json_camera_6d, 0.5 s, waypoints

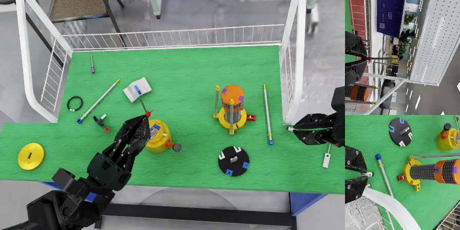R 310 37 823, -50 7 86, 39 -87 29, 8. L -64 11 767, 56 -82 11, 75 44 -49, 5. Camera 874, -16 -39 -91
{"right": {"position": [0.310, 0.037, 0.823], "rotation": [-0.774, -0.482, -0.412, 0.388, -0.874, 0.294], "gripper": 0.008}, "left": {"position": [-0.064, 0.011, 0.767], "rotation": [-0.352, -0.351, -0.868, 0.753, 0.444, -0.486], "gripper": 0.005}}

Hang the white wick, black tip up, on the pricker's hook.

{"right": {"position": [0.258, 0.055, 0.807], "rotation": [-0.673, -0.476, -0.566, 0.356, -0.879, 0.317], "gripper": 0.000}, "left": {"position": [-0.069, 0.009, 0.769], "rotation": [-0.145, -0.135, -0.980, 0.791, 0.580, -0.197], "gripper": 0.000}}
